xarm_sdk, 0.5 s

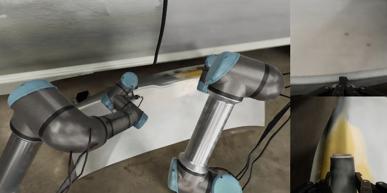R 644 -615 360, 26 -38 -89, -97 -7 -25, 48. L 592 -62 358, 30 3 -95, -11 99 0, 0. Camera 74 -6 1432, 39 -14 -91, -16 -98 8
right.set_servo_cartesian([643.8, -614.5, 360.4, -164.2, -22.8, -92.1])
right.set_gripper_position(468)
left.set_servo_cartesian([591.6, -62.3, 358.0, 179.9, 17.5, -174.0])
left.set_gripper_position(0)

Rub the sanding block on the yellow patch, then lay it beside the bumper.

right.set_servo_cartesian([640.1, -590.7, 361.9, -164.2, -22.8, -92.2])
right.set_gripper_position(76)
left.set_servo_cartesian([591.7, -62.4, 358.0, 179.9, 17.5, -174.0])
